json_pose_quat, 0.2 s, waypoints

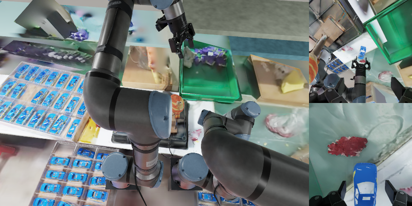R 262 -374 31, 16 14 -98, -66 75 0, 75. L 453 -147 424, -30 -40 -87, 79 -62 1, 88. Camera -136 -4 966, 51 0 -86, 1 -100 0
{"right": {"position": [0.262, -0.374, 0.031], "rotation": [0.100, -0.350, 0.931, 0.037], "gripper": 0.075}, "left": {"position": [0.453, -0.147, 0.424], "rotation": [0.115, 0.869, 0.423, -0.231], "gripper": 0.088}}

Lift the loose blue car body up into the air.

{"right": {"position": [0.262, -0.374, 0.017], "rotation": [0.098, -0.350, 0.931, 0.038], "gripper": 0.036}, "left": {"position": [0.454, -0.148, 0.424], "rotation": [0.113, 0.868, 0.425, -0.232]}}
